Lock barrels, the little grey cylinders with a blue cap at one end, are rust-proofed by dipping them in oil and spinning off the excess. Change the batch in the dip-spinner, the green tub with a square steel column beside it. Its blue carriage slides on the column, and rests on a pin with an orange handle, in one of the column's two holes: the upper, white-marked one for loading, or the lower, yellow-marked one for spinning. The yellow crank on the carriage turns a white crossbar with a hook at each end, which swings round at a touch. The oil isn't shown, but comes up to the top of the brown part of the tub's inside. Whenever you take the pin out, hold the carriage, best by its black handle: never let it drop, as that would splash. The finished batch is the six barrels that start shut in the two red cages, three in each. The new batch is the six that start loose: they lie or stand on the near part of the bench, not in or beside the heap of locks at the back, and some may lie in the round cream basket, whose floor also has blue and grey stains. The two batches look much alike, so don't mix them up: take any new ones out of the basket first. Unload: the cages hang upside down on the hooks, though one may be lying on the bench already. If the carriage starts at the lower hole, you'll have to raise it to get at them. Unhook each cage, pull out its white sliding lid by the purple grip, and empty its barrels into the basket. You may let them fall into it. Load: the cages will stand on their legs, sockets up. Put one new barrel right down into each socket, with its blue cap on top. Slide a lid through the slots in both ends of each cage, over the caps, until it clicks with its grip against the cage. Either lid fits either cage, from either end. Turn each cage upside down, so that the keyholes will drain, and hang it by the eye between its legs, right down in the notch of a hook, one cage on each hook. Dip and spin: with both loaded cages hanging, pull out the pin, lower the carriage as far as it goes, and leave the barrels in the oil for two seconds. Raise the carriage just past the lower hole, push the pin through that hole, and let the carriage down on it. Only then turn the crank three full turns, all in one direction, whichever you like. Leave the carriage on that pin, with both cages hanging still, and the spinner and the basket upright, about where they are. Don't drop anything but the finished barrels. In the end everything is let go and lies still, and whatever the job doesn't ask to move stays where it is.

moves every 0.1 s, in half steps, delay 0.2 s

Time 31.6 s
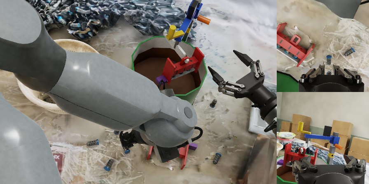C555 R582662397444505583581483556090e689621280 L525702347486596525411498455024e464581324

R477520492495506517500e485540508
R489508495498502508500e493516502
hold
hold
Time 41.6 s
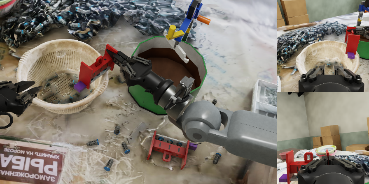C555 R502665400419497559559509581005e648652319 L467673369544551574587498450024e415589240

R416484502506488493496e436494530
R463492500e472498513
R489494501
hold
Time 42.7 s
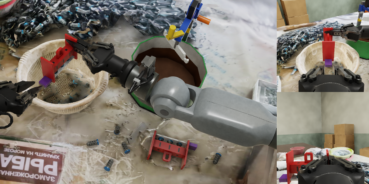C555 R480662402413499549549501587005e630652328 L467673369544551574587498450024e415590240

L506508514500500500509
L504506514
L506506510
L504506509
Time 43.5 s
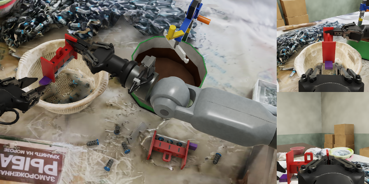C555 R480662402413499549549501587005e630652328 L469675373544551574586498450036e413601240

L502504507
L504504507
L504500507
L504500507
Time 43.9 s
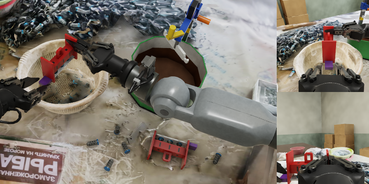C555 R480662402413499549549501587005e630652328 L470677374544551574587498450036e413606240

L504502507
L504502507
L504500507
L504500507
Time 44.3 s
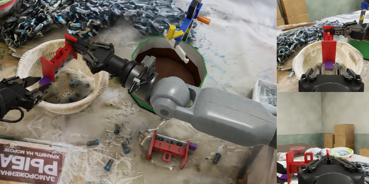C555 R480662402413499549549501587005e630652328 L471677375544551574587498450036e413611240

L503500505
L501498502500498500464
L499498502500498500464
L502498499500500500476
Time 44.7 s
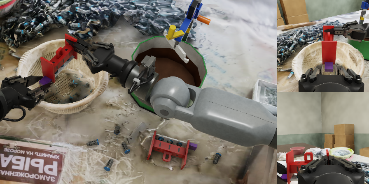C555 R480662402413499549549501587005e630652328 L471678377543551574587498450030e414614240

L501498498500500500479
L502498501500500500479
L502498501500500500479
hold
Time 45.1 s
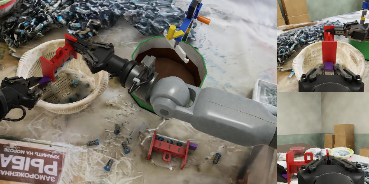C555 R480662402413499549549501587005e630652328 L471678377543551575587499451022e414613240

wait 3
R503502503 L495498488
R506502508 L489498478
R508504515 L487504473
R513506520 L485506473
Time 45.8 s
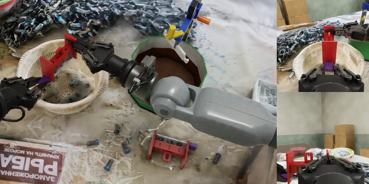C555 R479662401412498548548501588005e630652328 L470677375543550575587498451022e414610240

R512504518 L485504471
R512504518 L485504471
R510504515 L487504473
R509504513 L489504478
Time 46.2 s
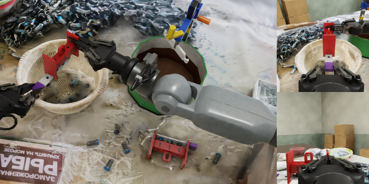C555 R481662404412498548548501588005e630651328 L468677370543550575587499451022e414595240

R507502512 L489502480
R507500512 L489500480
R507500512 L490502483
R506500510 L492502483
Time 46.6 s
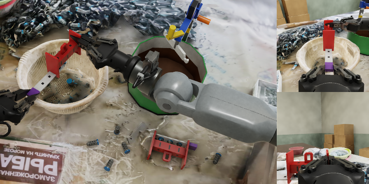C555 R482662406412499548548501588005e631651328 L465677366543551575587499451022e415587240

R506500510 L492500485
R506500508 L491500487
R506500508 L493502488
R504500507 L495502488
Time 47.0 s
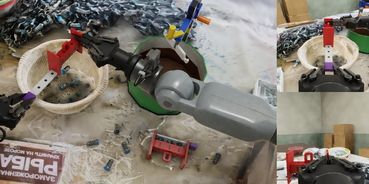C555 R483662407413499548548501587005e631651329 L464677363543551575587499451022e416582240

R504500507 L494500490
R504500507 L496500491
R504500507 L494502492
R503500505 L496500493
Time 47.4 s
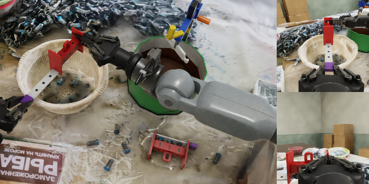C555 R483662408413499548548501587005e631650329 L463677361543551575587499451022e417579240

R503498505 L496500491
R503498505 L496500491
R504498507 L497502489
R505500505 L496500491
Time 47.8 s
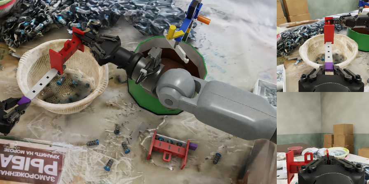C555 R484662409413499549549501587005e631650329 L461677359543551575587499451022e418577240

R505500505 L498500491
R503498505 L498500491
R503498505 L498500491
R501498504 L500502494
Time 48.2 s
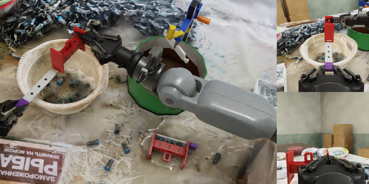C555 R484662410413499549549501587005e631650329 L460677358543551575587499451022e418576240

hold
hold
hold
hold
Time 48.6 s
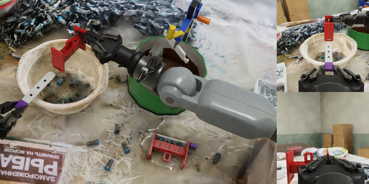C555 R485662410413499549549501587005e632650329 L460678357543551575587499451022e419575240

R514490494508500500496e514498496
R551470475529496500496e551488487
R594454439549490501496e597474473
R622454399560484500496e624462456
R622462366557478497496e630456445
R605476363544478498496e611456444
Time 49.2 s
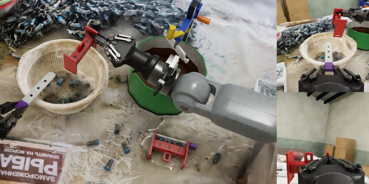C555 R495653401410484541544478587005e642647325 L460678357543551575587499451022e419575240

R573490402527484499496e574468458
R535502458511494499496e533484480
R510502493
hold
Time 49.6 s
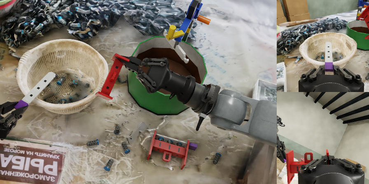C555 R512648378406476523532454583005e660640317 L460678357543551575587499451022e419575240

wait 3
R502502501543512487496
R500500500587524477496
R502496501604526475496
R500498500609526474496
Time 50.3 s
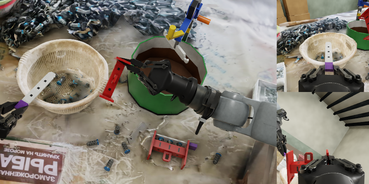C555 R513648377405477523532435569005e661640316 L460678357543551575587499451022e419575240

R501498502609528474496
R500498500608528476496
R500498500604526475496
R498502499601526474496
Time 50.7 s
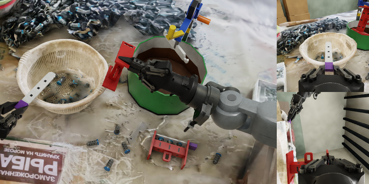C555 R513648378406477524522403495005e661641316 L460678357543551575587499451022e419575240

R500498500603526475496
R500500500603526475496
R501502504558516485496
R501502502514504496496
